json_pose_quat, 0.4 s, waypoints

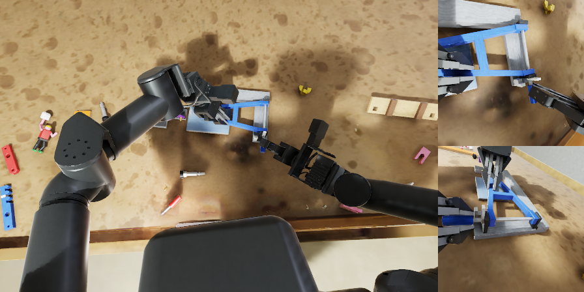R 391 -184 49, 62 48 -62, -16 -70 -69, 16. L 493 -58 46, -21 -49 -84, -92 40 -1, 12. Camera 146 -2 848, 30 -4 -95, -11 -99 0
{"right": {"position": [0.391, -0.184, 0.049], "rotation": [0.333, -0.880, 0.195, -0.278], "gripper": 0.016}, "left": {"position": [0.493, -0.058, 0.046], "rotation": [0.231, 0.526, -0.803, 0.157], "gripper": 0.012}}

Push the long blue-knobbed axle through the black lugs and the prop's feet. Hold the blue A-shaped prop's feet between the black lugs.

{"right": {"position": [0.391, -0.181, 0.051], "rotation": [0.218, -0.921, 0.170, -0.275], "gripper": 0.000}, "left": {"position": [0.493, -0.058, 0.041], "rotation": [0.242, 0.524, -0.800, 0.164], "gripper": 0.000}}
